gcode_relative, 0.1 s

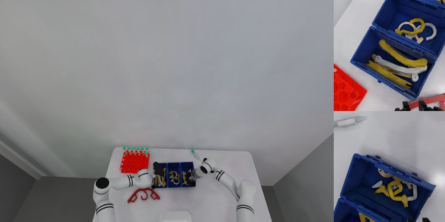R 409 -96 99, 10 27 -96, -88 -42 -21, 19. L 398 145 106, 25 -4 -97, -82 -53 -20, 21. Camera -58 28 1317, 68 1 -73, -1 -100 -2

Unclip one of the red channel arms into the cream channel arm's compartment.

T1 G91 G1 X-6.2 Y-0.2 Z1.4 A0.8 B1.3 C-1.3 S19.3
T2 G91 G1 X-0.5 Y5.7 Z-4.8 A-0.3 B0.9 C-4.5 S20.4
